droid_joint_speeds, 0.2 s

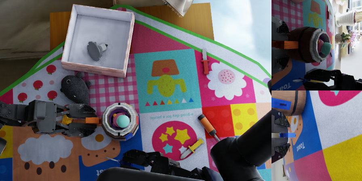R joints -78 -28 151 -121 120 14 44, 190 40 58, 28 71 -64, -93 36 0, 10. L joints -10 48 -37 -84 18 -15 -64, 314 126 66, -8 -88 -47, -100 8 1, 16. Camera 144 16 1115, 23 -2 -97, -9 -100 0

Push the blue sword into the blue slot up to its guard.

[0.12, -0.05, -0.02, -0.17, -0.05, -0.02, 0.43, 1.00, 0.00, 0.00, 0.00, 0.00, 0.00, 0.00, 0.00, 1.00]
